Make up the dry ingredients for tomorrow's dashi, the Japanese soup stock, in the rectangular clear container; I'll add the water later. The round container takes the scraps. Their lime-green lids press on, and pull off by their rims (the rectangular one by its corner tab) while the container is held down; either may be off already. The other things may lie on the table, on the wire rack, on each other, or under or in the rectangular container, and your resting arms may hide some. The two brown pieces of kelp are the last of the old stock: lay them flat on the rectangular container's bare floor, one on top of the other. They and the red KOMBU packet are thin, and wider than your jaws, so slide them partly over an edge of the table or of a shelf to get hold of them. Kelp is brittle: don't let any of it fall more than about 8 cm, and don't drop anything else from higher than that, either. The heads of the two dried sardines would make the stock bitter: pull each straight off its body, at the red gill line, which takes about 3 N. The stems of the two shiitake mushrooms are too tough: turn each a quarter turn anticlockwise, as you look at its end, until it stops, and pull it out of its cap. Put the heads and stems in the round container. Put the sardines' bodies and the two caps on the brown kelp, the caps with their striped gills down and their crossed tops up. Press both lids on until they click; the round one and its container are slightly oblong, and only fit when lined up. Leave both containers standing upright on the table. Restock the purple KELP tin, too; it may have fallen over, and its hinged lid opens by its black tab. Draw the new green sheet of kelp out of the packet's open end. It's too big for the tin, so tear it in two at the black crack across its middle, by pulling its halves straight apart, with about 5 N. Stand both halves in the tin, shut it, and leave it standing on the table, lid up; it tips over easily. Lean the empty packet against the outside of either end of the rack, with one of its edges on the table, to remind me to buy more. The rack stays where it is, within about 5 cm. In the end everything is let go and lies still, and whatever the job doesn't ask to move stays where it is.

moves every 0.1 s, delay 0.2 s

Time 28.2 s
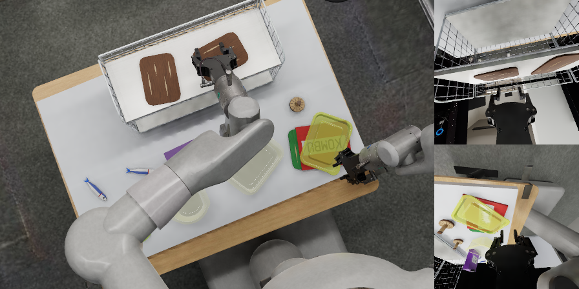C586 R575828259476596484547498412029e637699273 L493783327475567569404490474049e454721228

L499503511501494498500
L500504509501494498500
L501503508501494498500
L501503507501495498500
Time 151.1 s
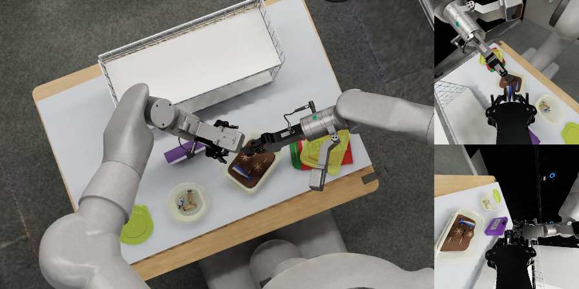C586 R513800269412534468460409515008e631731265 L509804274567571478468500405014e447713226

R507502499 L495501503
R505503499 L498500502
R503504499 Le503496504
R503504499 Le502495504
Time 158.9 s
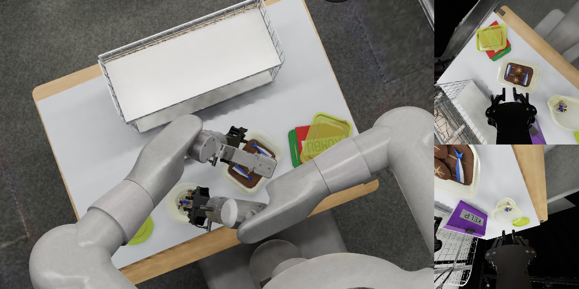C586 R479814239454589506485499401019e581740269 L511817275544590505472519406021e442714221

R526506509494510498500 L479493501499488499500e485502480
R527506509494511497500 L479493499499488499500e486502478
R531506509493513497500 L476492496499485499500
R526506508494510498500 L478494497499488499500
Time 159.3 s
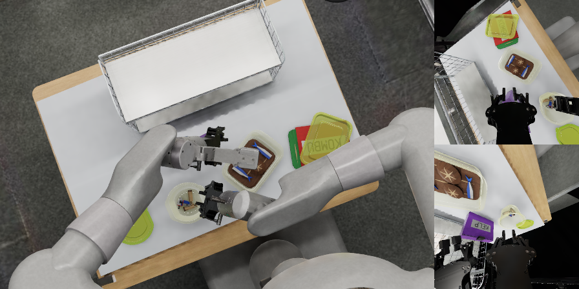C586 R488816242458590505472493404019e589741269 L501814276543589513494518402021e434712212

R527506509494510497500 L479493496499488499500
R531506511493513497500 L475492495498485500500
R526506509495511498500e525504494 L478494495498488500500
R527506509495511497500e525504493 L479492494499488500500
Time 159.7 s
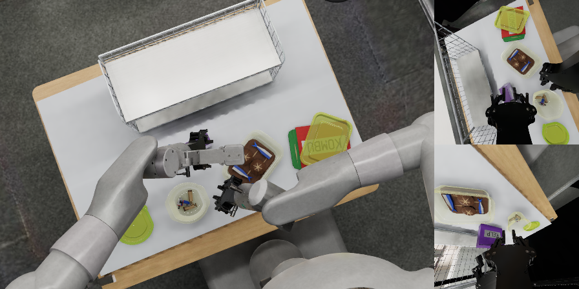C586 R499818246462592504457486411019e599742268 L492812274540589519513515402021e429711204

R531506509494514497500 L475491491498485500500
R526506509496511497500 L478493492498489500500
R527506507496511497500 L479492491499489500500
R530505509495514497500 L475490488498485500500e492499470
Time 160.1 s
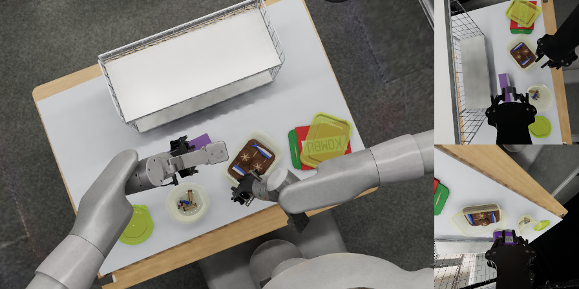C586 R509820249465594503443482420019e608743266 L483809271537590523530512405021e425710196

R526506508496511497500 L479493490498488500500e494500475
R525505509496511497500 L482493487498488499500
R530505510495514497500 L477491482497485500500
R525505509497511498500 L480493486497488500500
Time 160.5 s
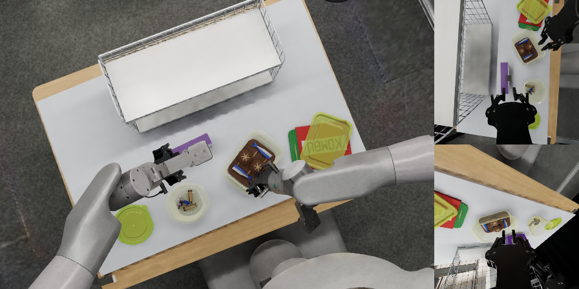C586 R521822253470595503429480433019e618741264 L474806266532591527548509413021e422708185

R526506508497511497500 L483493484497489500500
R530506509496515497500 L479491478496485500500
R524505508497511497500 L483493482497488500500
R524505507497511497500 L485493482497489500500
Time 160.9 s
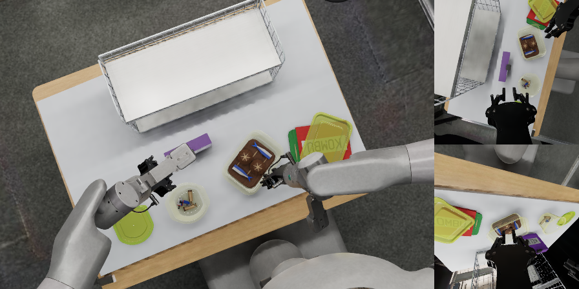C586 R532824257474597503417479448019e626739262 L466803258527592528564504423021e421706176

R527505509497514497500 L482491476496486500500
R525505508498511497500 L483493481497489500500
R525505508497512496500 L493496492499496500500
R530505509496516496500 L499498499
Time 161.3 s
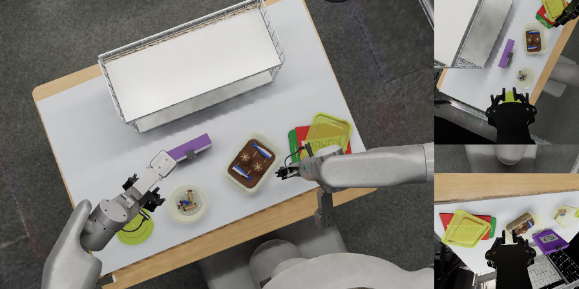C586 R542826261479598503409481464019e632736260 L459800250522594527577500436021e421703166

R523505508498511497500
R524505508498511497500
R529506510497516496500
R523505508499511497500
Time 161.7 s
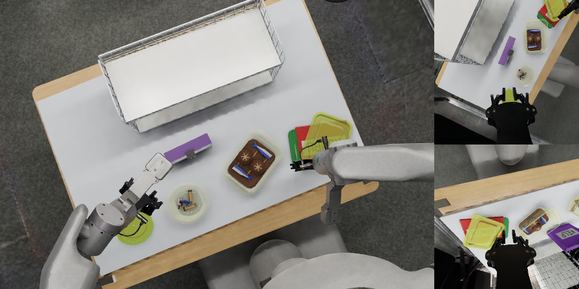C586 R552827264484599503403485481019e638734258 L458799248522594527578500438021e421702164

R523505507499511497500
R529505509497515496500
R523504508498511496500
R520504508499510497500
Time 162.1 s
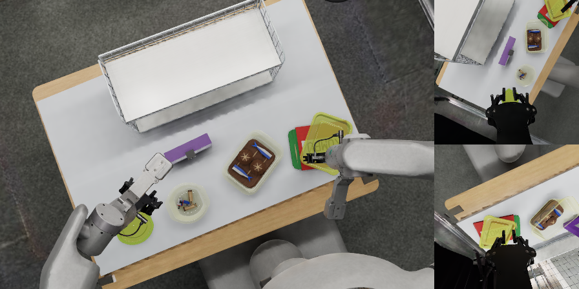C586 R562829267489599502401489500019e642731256 L458799249521594527578500438021e421702164

R521505507498511497500
R524505509499511496500
R513503505499507498500
R510502503499506498500
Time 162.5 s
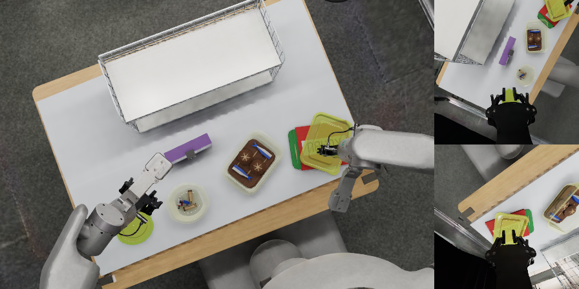C586 R569831270493600501401493514019e644729254 L458799249521594527578500438021e421702164

R511502504499506498500e502494503
R512503504499506498500e502493503
R510501506500505499500
R507501505500504499500
